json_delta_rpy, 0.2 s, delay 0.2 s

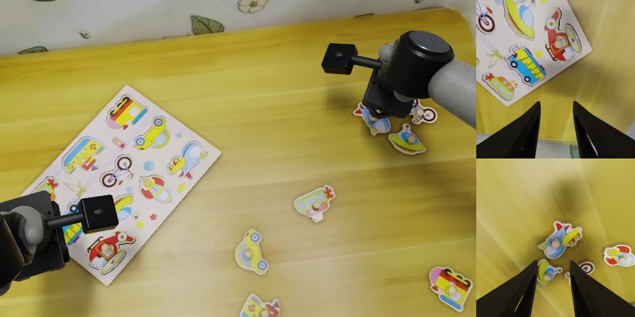R 465 -207 69, -1 1 -100, 90 -44 -1, 35. L 276 303 108, 0 0 -100, -98 -21 0, 35. Camera 128 55 869, 31 -3 -95, -9 -100 0

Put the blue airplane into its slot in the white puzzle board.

{"right": {"position": {"x": 0.8, "y": 0.6, "z": -2.7}, "rotation": {"roll": 0.2, "pitch": 0.0, "yaw": 0.0}, "grip": 0.40}, "left": {"position": {"x": 0.6, "y": -1.0, "z": -0.4}, "grip": 0.40}}
